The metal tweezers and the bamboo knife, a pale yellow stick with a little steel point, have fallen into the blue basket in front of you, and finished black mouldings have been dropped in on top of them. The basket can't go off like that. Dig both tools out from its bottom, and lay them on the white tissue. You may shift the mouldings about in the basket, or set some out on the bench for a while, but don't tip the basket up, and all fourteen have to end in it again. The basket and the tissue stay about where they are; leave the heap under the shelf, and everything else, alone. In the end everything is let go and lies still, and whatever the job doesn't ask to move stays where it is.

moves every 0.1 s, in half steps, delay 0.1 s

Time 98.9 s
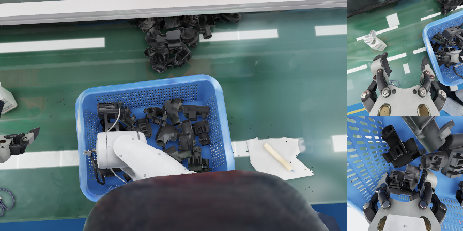C576 R458743289477596516597522511081e536688234 L407698296517575564597499476082e374598200

R504506498500500498460
R504506498500500498460
R504494500502498498490
R506482502502496500490
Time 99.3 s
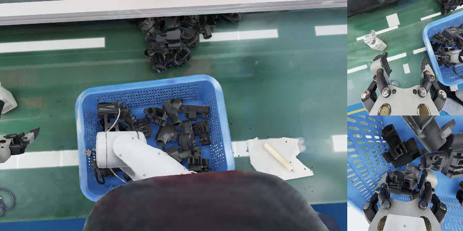C576 R458743288477596516597521511081e536688234 L407698296517575564597499476082e374598200

R512462507508488503490
R517446513514484503490
R530444506516478503490e539516492
R540444501518474505490e564518504
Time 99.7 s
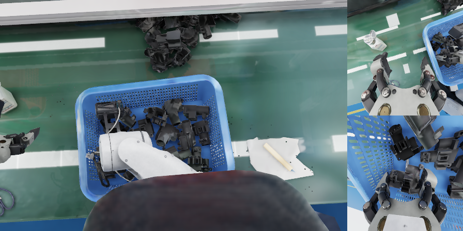C576 R461733288473594520595522524081e542689236 L407698296517575564597499476082e374598200

R526470496510486505490
R518494507506496498490
R504500504
R502498504
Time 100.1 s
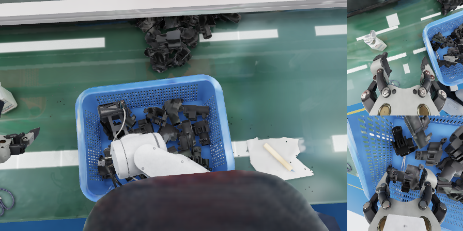C576 R464730287470593521593523530081e548691237 L407698296517575564597499476082e374598200

R502498504
R502498504
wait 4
R521496491506494500490
R543494483510488503490
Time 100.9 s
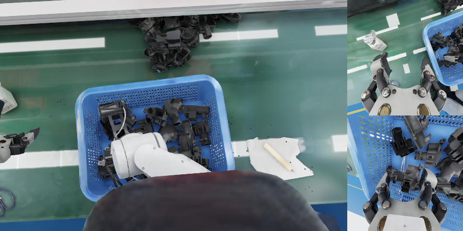C576 R465729288470593522592522531081e550691236 L407698296517575564597499476082e374598200

R562500476510484503490
R570502472510484501490
R560502476510486501490e564514464
R560504474510486501490e569510462
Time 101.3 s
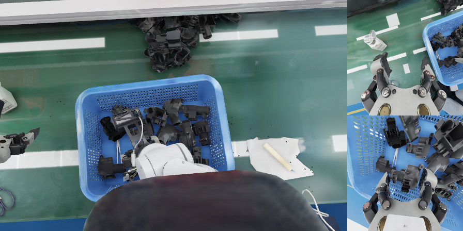C576 R476728283466590526588521543081e563694232 L407698296517575564597499476082e374598200

R566506472510484501490
R551508479506488500490
R527526490
R510540495
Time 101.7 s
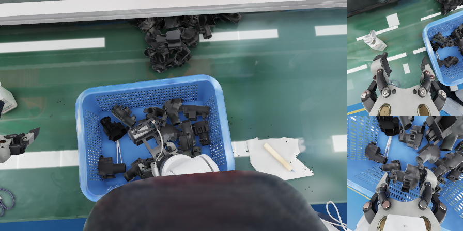C576 R486728279462588528583519552081e575695227 L407698296517575564597499476082e374598200

R506532494500500498514e516498499
R504514496500500498513e512496507
R502500502500498500511
hold
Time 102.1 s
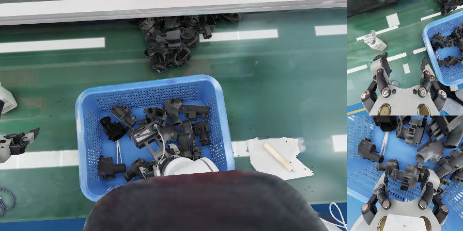C576 R487733278462588527583519553093e578694226 L407698296517575564597499476082e374598200

hold
hold
hold
R498474506504502502500
R493446512506502506500
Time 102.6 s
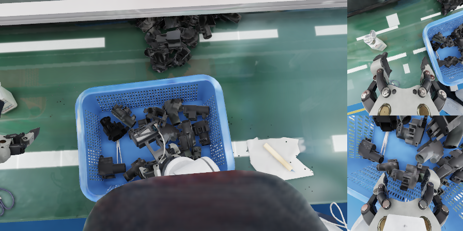C576 R487732279462588528583519553093e577694226 L407698296517575564597499476082e374598200

R467442520502506506460
R444452528498512502460
R426480525492514499460
R425506519488514497465
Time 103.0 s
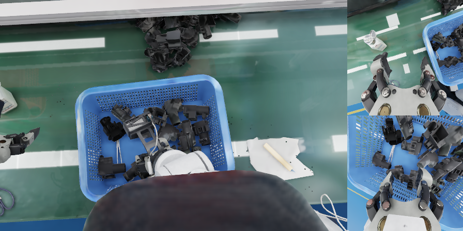C576 R480723283463588531586520547056e570694232 L407698296517575564597499476082e374598200

R427522515484512495477
R451512509490506497490
R457518507490512495500
R457532507486516493500
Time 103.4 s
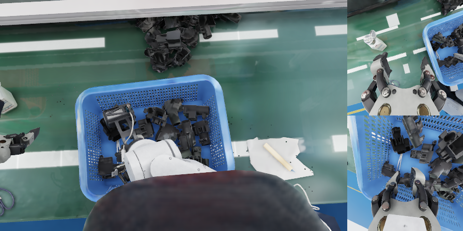C576 R469727287468591526590521538027e555692236 L407698296517575564597499476082e374598200

R454532505486514495500e428490491
R468520504492510497500e445494484
R476520494490510497500
R484524495490510497500
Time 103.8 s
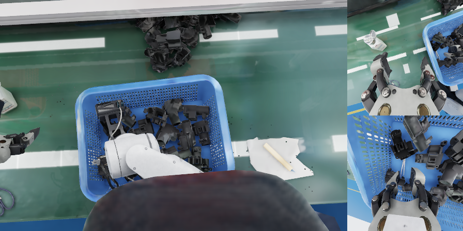C576 R462733289474594523594519527027e544690236 L407698296517575564597499476082e374598200

R488522497492508497500
R490518497494508498500
R488514497496506500500e475496484
R490512499496506500500e475498482
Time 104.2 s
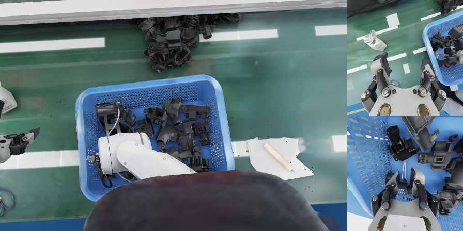C576 R461737289478595520596518521027e540689235 L407698296517575564597499476082e374598200

R490514493494506500500
R490514493494506498500
R492510495496504498500
R494504498
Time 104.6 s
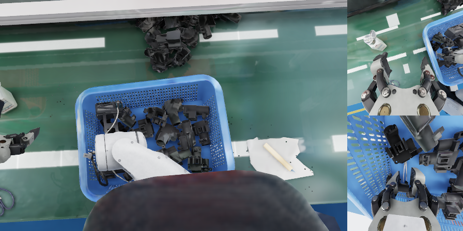C576 R460740289480596518597517517027e536688234 L407698296517575564597499476082e374598200

hold
hold
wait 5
R498510498496502500500
R496520498494504498500
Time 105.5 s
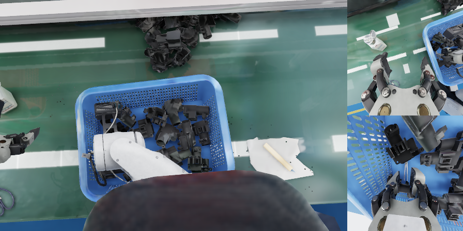C576 R459741288480596518597517516027e535688234 L407698296517575564597499476082e374598200

R496526498496504496500
R496526498
R498516496498500500473
R498506496498500500473
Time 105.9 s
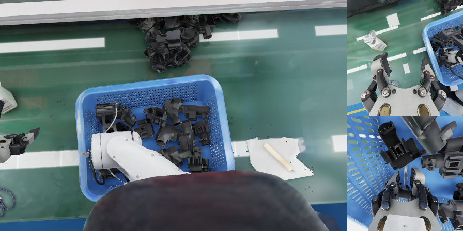C576 R459745289482597517598516513021e533687233 L407698296517575564597499476082e374598200

R498502498498500500486
R498500498498500500491
R500500498500500500491
R500502498500498500491
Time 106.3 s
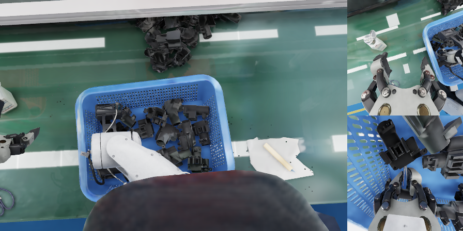C576 R458745288482597516598516513009e533686233 L407698296517575564597499476082e374598200

R502500506
R503498512
R517494513500496500491
R530490508500492502491
R534474502504488504491
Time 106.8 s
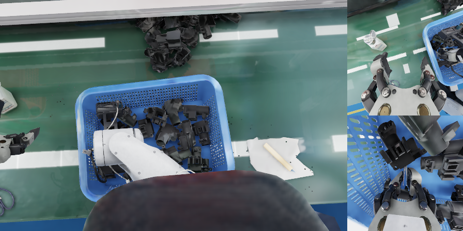C576 R460745290481597515597516516009e535687234 L407698296517575564597499476082e374598200

R530462494508486507491
R529448492513486509491
R533438492517486511491
R538432498523484512491e582516509
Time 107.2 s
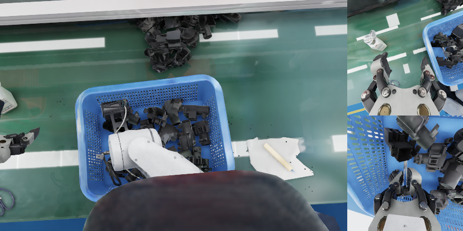C576 R465735289474595519594521526009e545691234 L407698296517575564597499476082e374598200

R546432505527482510491
R548428509529484510491
R546428507529484510491
R528460502516490505491
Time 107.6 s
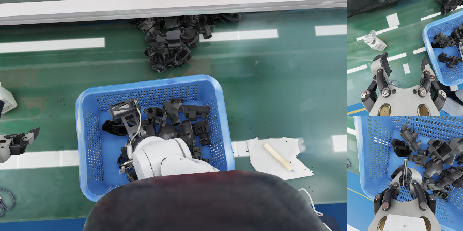C576 R474720290463587533589522541009e559693234 L407698296517575564597499476082e374598200

R512492499
hold
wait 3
R526494496502498500491
R553486491
